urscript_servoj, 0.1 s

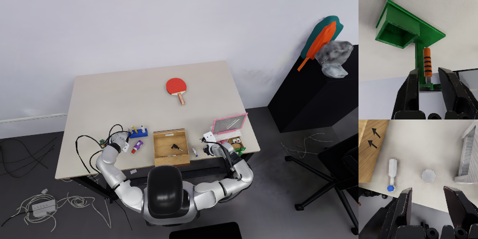R joints -39 -79 35 -8 95 65 -13, 290 -213 69, 46 18 -87, 37 -93 0, 39. L joints -91 57 -126 24 4 18 -59, 344 346 74, 20 62 -76, -95 31 1, 23. Camera -134 -40 1051, 54 -2 -84, -5 -100 -1
servoj([-0.6882, -1.3835, 0.6192, -0.1473, 1.6640, 1.1309, -0.2217]) # right
rq_move(137) # right
servoj([-1.5876, 1.0001, -2.2043, 0.4274, 0.0650, 0.3080, -1.0329]) # left
rq_move(185) # left

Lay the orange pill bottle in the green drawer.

servoj([-0.6924, -1.3012, 0.6591, -0.0830, 1.5616, 1.1050, -0.1930]) # right
rq_move(139) # right
rq_move(182) # left
